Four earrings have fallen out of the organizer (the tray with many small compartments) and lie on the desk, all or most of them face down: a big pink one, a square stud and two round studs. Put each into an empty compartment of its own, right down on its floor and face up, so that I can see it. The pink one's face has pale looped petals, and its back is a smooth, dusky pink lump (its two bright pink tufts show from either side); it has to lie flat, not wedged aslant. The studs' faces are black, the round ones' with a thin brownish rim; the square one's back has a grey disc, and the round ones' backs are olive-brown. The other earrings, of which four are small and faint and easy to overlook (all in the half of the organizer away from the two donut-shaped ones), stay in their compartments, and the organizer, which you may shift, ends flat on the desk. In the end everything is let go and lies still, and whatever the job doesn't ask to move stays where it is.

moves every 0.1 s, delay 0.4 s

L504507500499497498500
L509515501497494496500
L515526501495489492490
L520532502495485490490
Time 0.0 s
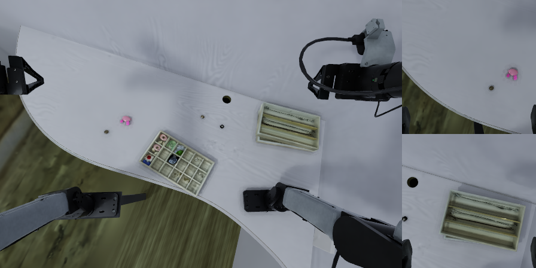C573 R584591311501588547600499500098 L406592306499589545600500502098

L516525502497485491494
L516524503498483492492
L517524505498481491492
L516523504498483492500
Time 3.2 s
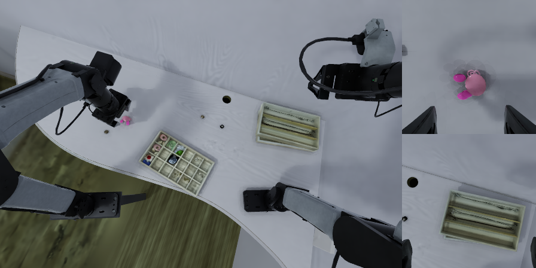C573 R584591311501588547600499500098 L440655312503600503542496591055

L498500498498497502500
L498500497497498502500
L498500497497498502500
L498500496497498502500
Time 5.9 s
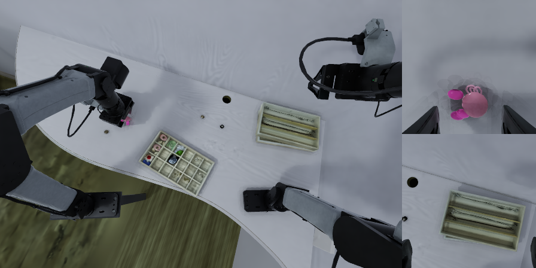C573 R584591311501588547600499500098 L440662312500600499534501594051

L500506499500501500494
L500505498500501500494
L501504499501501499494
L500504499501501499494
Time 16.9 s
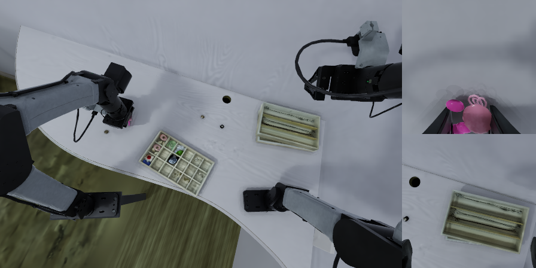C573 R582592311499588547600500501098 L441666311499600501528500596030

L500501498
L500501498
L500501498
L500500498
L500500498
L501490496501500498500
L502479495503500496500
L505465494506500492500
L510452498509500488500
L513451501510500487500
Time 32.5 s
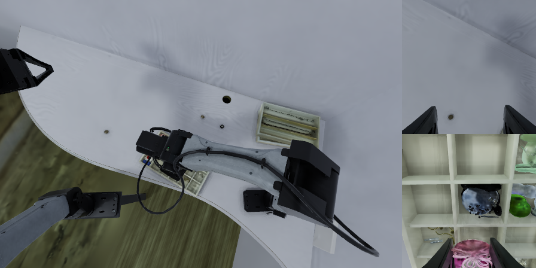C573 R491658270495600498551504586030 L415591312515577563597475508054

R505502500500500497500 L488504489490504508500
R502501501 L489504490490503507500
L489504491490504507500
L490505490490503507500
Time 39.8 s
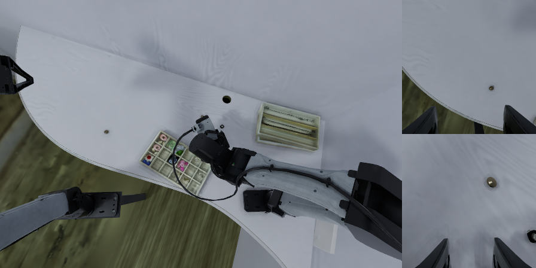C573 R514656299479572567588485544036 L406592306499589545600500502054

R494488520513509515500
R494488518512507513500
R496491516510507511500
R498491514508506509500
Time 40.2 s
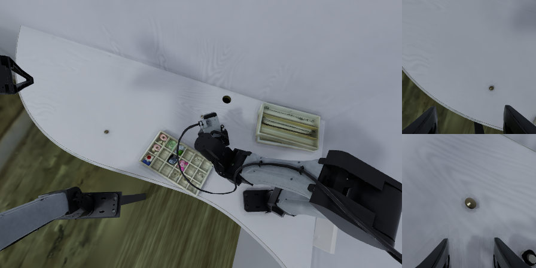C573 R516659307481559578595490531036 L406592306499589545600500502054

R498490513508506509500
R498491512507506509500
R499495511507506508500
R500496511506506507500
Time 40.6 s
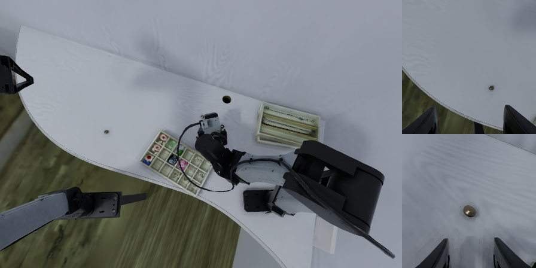C573 R515661309481554582596494527036 L406592306499589545600500502054

R500493510506505507500
R500489509506505506500
R500487509506504506500
R500488508505504505500
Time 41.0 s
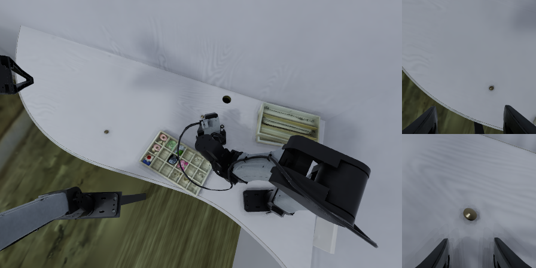C573 R515663311481551584597496525036 L406592306499589545600500502054

R500489507505504505500
R501490507504504504500
R501491506504503503500
R501494504502502502500
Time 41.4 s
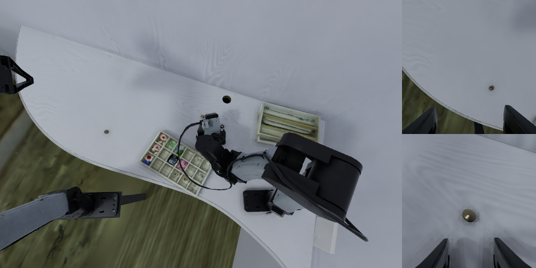C573 R515663311481550585597497524036 L406592306499589545600500502054

R500496502
hold
hold
hold
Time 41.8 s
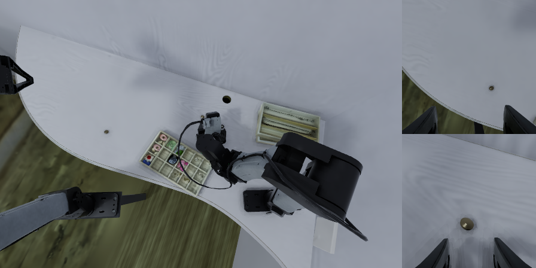C573 R515661313481547587598499521036 L406592306499589545600500502054

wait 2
R496500507
R493501513
R492501513
R490505511
R490508508499497499500
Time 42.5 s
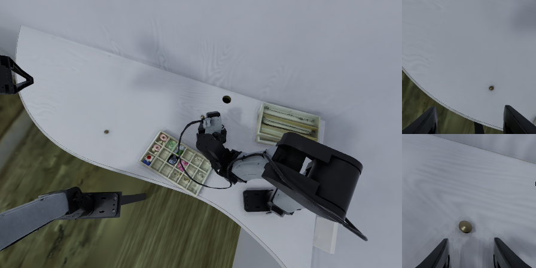C573 R515661313482546587598499521036 L406592306499589545600500502054

R490509509499497499500
R490507507499497499500
R491507504500496500500
R492508502500496500500
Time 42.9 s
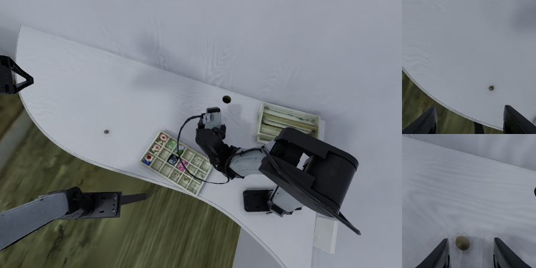C573 R515661317484545588598500518036 L406592306499589545600500502054

R493509502500496500500
R493509501499497500495
R493507501499497500495
R493506500499497500494
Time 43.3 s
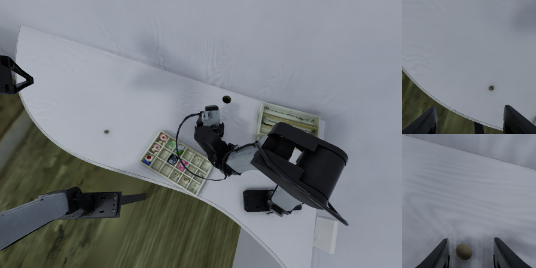C573 R514663319485545588598500517036 L406592306499589545600500502054

R493504500500497500494
R494504500500497500494
R494503500499497500494
R494503499499497500494
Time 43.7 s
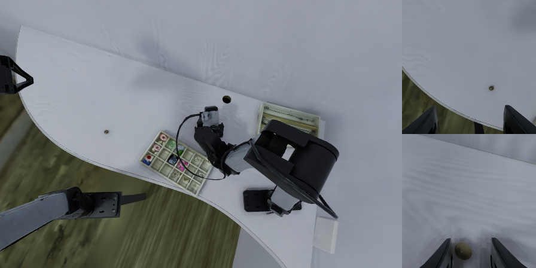C573 R514665320485545588598500518031 L406592306499589545600500502054

R495503499499497500494
R497503499499498499494
R498502499500498499494
R499502499499499499494
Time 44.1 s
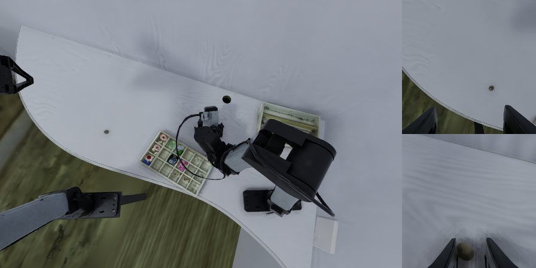C573 R513665320484545588598500518023 L406592306499589545600500502054

R500502499499500499494
R501502499499500499495
R502502499499500499495
R502502499499500499495
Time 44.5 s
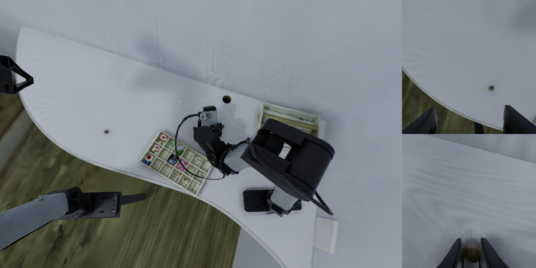C573 R512665320482545587598501520015 L406592306499589545600500502054

R502502499499500499495
R502502499499500499507
R502502499
R502502499
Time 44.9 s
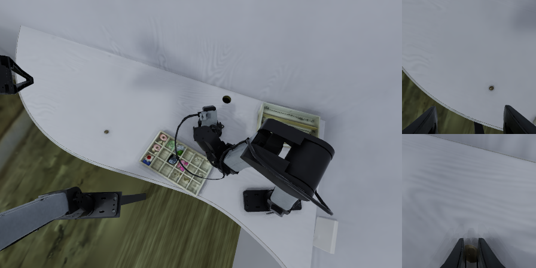C573 R512665320481545587598501520012 L406592306499589545600500502054

R502502499
R501502499
R501502499
R501502499
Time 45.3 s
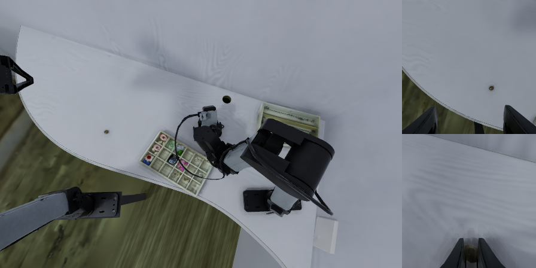C573 R512665320481545587598501520012 L406592306499589545600500502054

R502502499
R501502499
R501502499
R501502499
R501502499
R501502499
R501502499
R501502499
R501502499
R501502499
R501502499
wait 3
R502496498499500498500
R503491497498499496500
R504483494495498493500
R505476493494497492500
R504472493492496491500
R502471494491495490500
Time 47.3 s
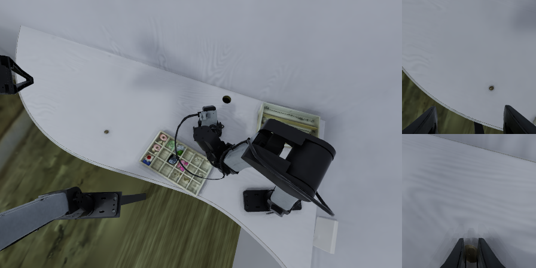C573 R512665320482546587598499521012 L406592306499589545600500502054

R502479494489494488500
R505487491487494485500
R506493489485493484500
R506493488484493485500
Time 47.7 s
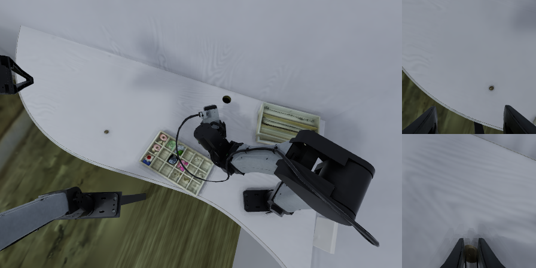C573 R516661316485558580597491525012 L406592306499589545600500502054

R505490489484493486500
R504488490484494487500
R503488491483494488500
R504490490483494489500
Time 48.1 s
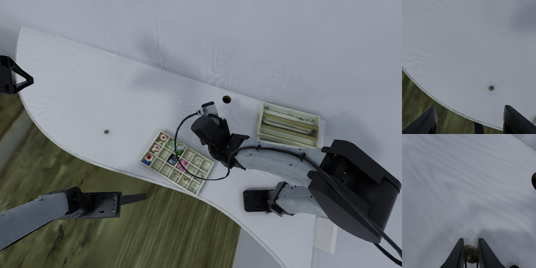C573 R518660312492573568592480533012 L406592306499589545600500502054

R505494489481494489500
R506498487480494488500
R505498488480494488500
R505497488480494489500
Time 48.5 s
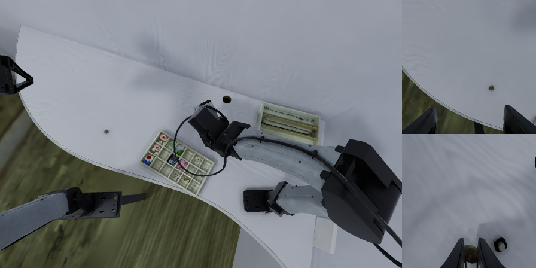C573 R521658307500586550587475542012 L406592306499589545600500502054

R505496488479495490500
R506496488479495491500
R506497487478496491500
R506497486478496492500
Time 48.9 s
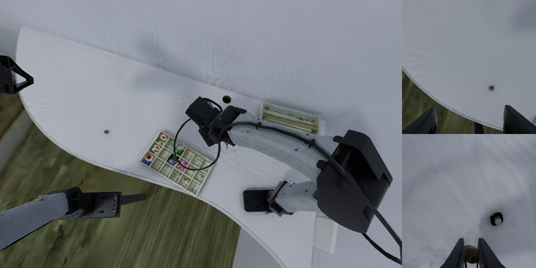C573 R524658302511595529582475552012 L406592306499589545600500502054

R506497485477497492500
R507497485477498493500
R508498484476498493500
R509500483476499493500
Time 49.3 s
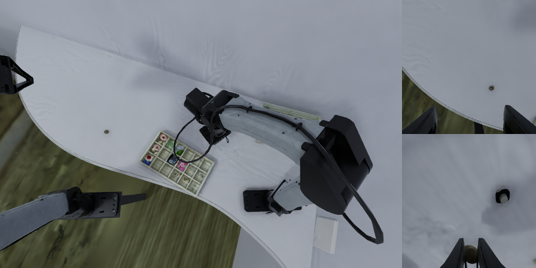C573 R527658298520598506578480559012 L406592306499589545600500502054

R509509483477499494500
R508517483478500495500
R496518498486499498500
R483514514493499500500
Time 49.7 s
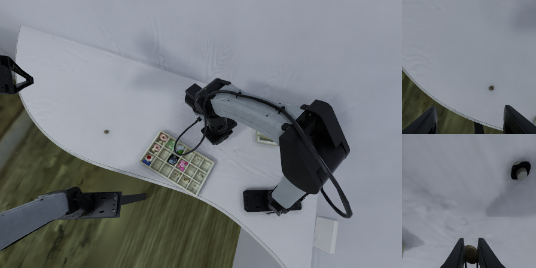C573 R531658293529594481577489563012 L406592306499589545600500502054

R472508527499498503500
R470504531501498503500
R474502527500498501525
R477501524499498500525
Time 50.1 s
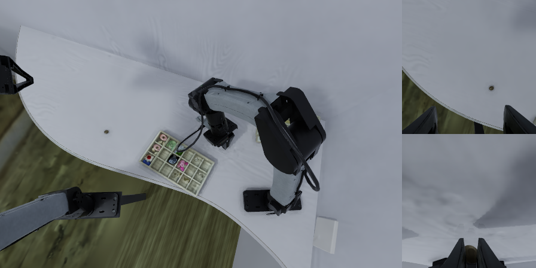C573 R533663288535585461577498563012 L406592306499589545600500502054

R486501515499499500515
R492494508504499505500
R497488503510499509500
R497488504516498515500
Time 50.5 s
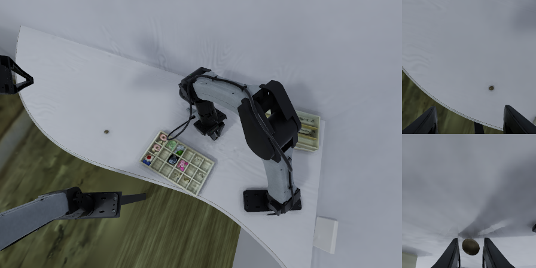C573 R524665298532587462577499564028 L406592306499589545600500502054

R491487510522498520500
R489492513525498523505
R488498513525498523505
R487501514521499519500
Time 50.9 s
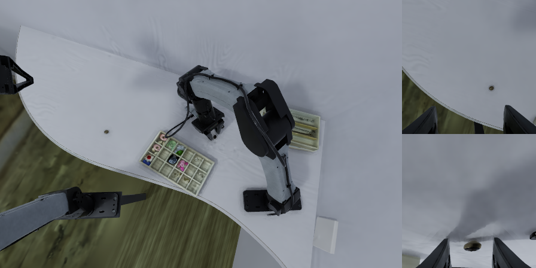C573 R524665298532587462577500563036 L406592306499589545600500502054

R485501517518499517507
R484500518517499515507
R487499514516499514500
R489496513516499514500
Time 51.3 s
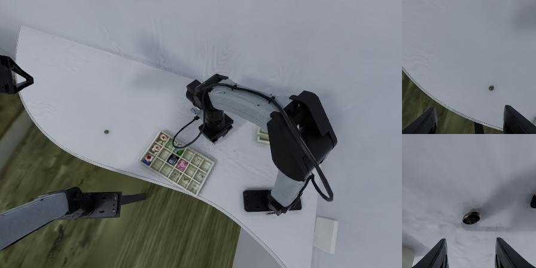C573 R527662294519595476577500564040 L406592306499589545600500502054

R488495514516499514500
R486494516514499512500
R485495517511499510500
R484495518510499508500
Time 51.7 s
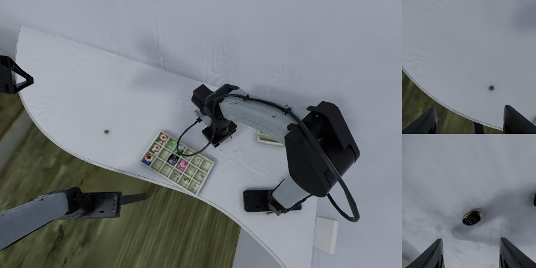C573 R528663293512598485577500564047 L406592306499589545600500502054

R486495516508499507500
R487495515508499506500
R488495514508499506500
R489495513507499505500
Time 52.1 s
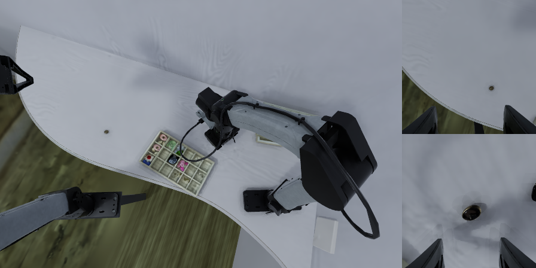C573 R528663293506599492577501564047 L406592306499589545600500502054

R492495509505499504500
R495498506503499502500
R498499503
hold
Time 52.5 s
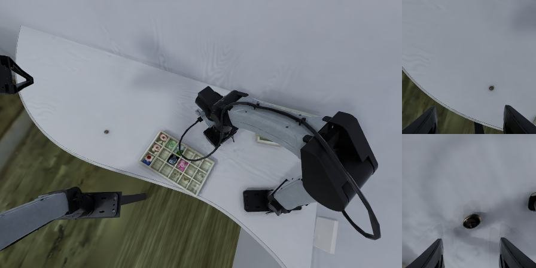C573 R526663295503600495577501564047 L406592306499589545600500502054

hold
hold
hold
R500503500500500500495
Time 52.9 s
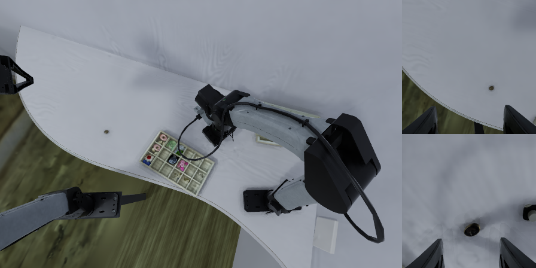C573 R525662297500600499577501564047 L406592306499589545600500502054

R499506501500500500495
R499507501500500500495
R500510501499500499494
R501513500499500499495
R502515499498500498494
R503516498498500498494
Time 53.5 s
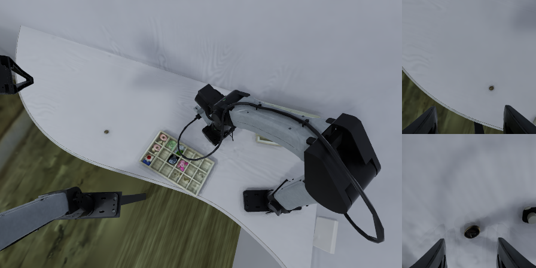C573 R524662298499600499577501564042 L406592306499589545600500502054

R504517497497500497494
R504515496497500497500
R504514496497500497500
R504512496497500497494
